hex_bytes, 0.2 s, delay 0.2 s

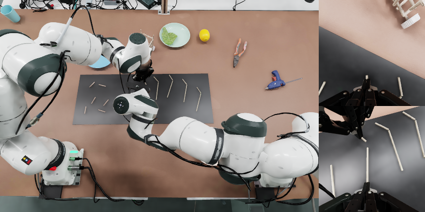R -106 1002 413, 13 90 42, 96 0 -28, 3. L -90 988 539, 0 100 -1, 88 1 48, 3. Camera 1017, 0 93 36, 100 0 0

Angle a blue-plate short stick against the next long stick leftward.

800800800800800800FFA806801812800800800FF6
